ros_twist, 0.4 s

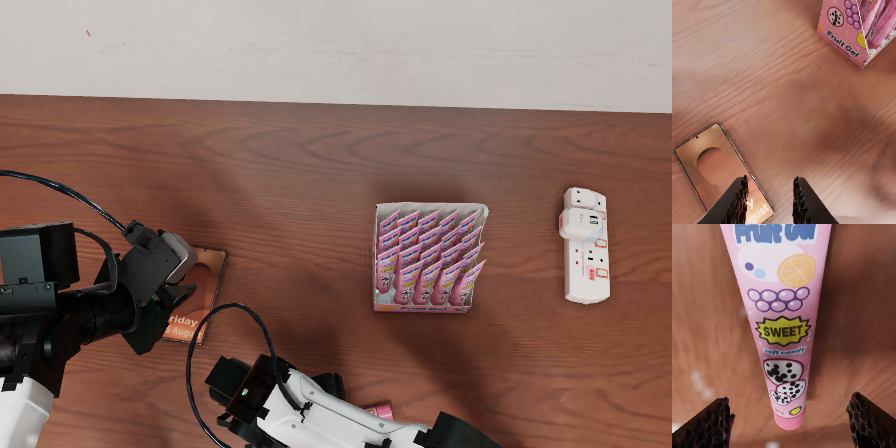R 173 -6 51, 9 -36 -93, 97 25 -1, 56. L 302 198 230, 50 -49 -71, -70 -72 0, 20. Camera 75 -4 878, 44 2 -90, 4 -100 0

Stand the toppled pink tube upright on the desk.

right_twist: {linear: {x: -0.003, y: 0.005, z: -0.026}, angular: {x: 0.00, y: 0.00, z: 0.00}}
right_gripper: {position: 0.056}
left_twist: {linear: {x: 0.000, y: 0.000, z: 0.000}, angular: {x: 0.00, y: 0.00, z: 0.00}}
left_gripper: {position: 0.020}
